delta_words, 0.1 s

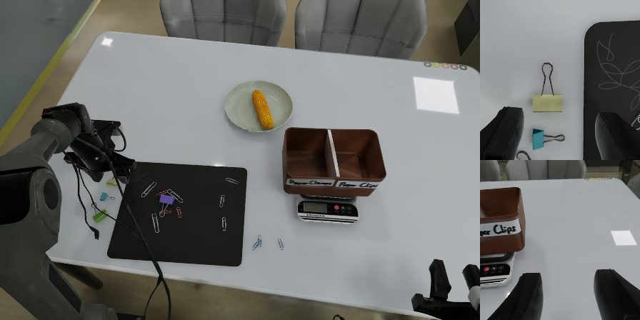R 352 556 128, 16 32 93, 99 -3 -16, 36. L -308 689 380, 2 100 1, 98 -2 -17, 50. Camera 733, 0 85 53, 100 0 0

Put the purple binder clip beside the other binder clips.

R right 0 tipaway 0 open 1 L right 73 up 16 near 23 tipnear 1 cw 2 open 1
